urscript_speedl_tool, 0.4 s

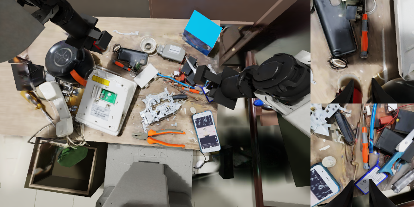R 163 431 82, -26 96 8, 35 2 94, 20. L -213 423 239, 19 98 -8, -47 2 -88, 23. Camera 514, -4 99 10, 100 4 0

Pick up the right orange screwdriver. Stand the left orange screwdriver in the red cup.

speedl(in_tool([-0.004, 0.000, 0.039, 0.00, -0.01, -0.01]), a=5) # right
rq_move(194) # right
speedl(in_tool([-0.002, 0.005, 0.053, -0.04, 0.00, 0.02]), a=5) # left
rq_move(188) # left
